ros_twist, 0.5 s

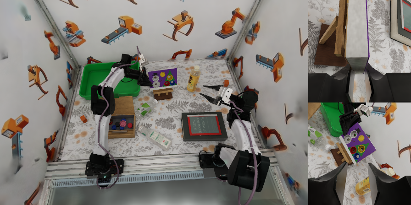R 275 -224 277, 49 87 4, 71 -43 56, 36. L 461 33 121, -4 -94 -34, -90 -12 43, 17. Camera -193 27 950, 52 -1 -85, -5 -100 -2

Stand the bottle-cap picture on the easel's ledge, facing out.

right_twist: {linear: {x: 0.000, y: 0.000, z: -0.002}, angular: {x: 0.00, y: 0.01, z: 0.00}}
right_gripper: {position: 0.036}
left_twist: {linear: {x: 0.003, y: 0.001, z: -0.010}, angular: {x: 0.00, y: 0.01, z: 0.00}}
left_gripper: {position: 0.000}
